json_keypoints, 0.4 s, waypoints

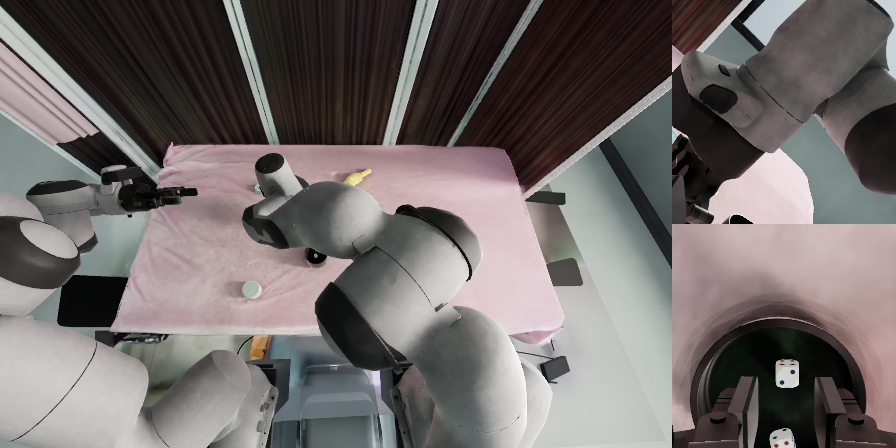R 507 150 51, 0 0 -100, 49 -87 0, 24. L 487 399 263, 5 -100 1, -70 -3 71, 85. Camera 119 -5 877, 42 0 -91, 0 -100 0
{"right": {"points": [507.3, 149.8, 171.0, 496.4, 168.9, 50.9, 518.2, 130.6, 51.0]}, "left": {"points": [481.7, 518.4, 261.9, 450.4, 397.1, 299.8, 524.2, 400.0, 225.6]}}

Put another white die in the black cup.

{"right": {"points": [507.7, 149.6, 158.1, 496.0, 168.3, 38.1, 518.5, 130.2, 38.1]}, "left": {"points": [481.5, 518.5, 261.9, 450.2, 397.2, 299.8, 523.8, 400.1, 225.7]}}
